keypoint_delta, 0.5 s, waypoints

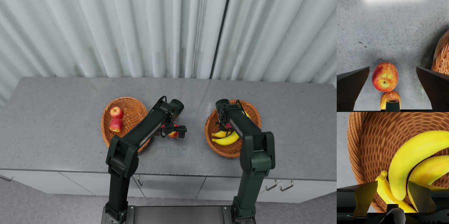R 326 908 470, 50 86 11, -77 40 49, 58. L -19 881 437, 0 100 7, -99 -1 11, 84. Camera 976, -2 84 55, 100 2 0

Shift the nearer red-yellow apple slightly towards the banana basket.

R502438462479514584428486567 L529502551497500485498501512
